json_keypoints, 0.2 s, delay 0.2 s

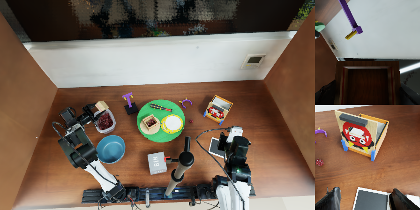R 230 -305 209, 83 -22 -52, -25 -97 1, 47. L 444 368 186, 71 -70 -10, 67 61 43, 55. Camera -106 41 1012, 55 0 -83, -3 -100 -2
{"right": {"points": [130.4, -278.8, 270.8, 238.2, -272.4, 208.5, 221.5, -337.7, 209.4]}, "left": {"points": [359.0, 452.2, 199.0, 468.7, 391.0, 202.4, 418.7, 345.3, 170.5]}}

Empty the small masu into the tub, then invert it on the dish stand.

{"right": {"points": [145.4, -267.8, 279.0, 251.7, -229.1, 215.4, 239.1, -326.9, 211.5]}, "left": {"points": [358.5, 423.8, 209.0, 450.9, 345.8, 202.0, 427.5, 326.8, 186.4]}}
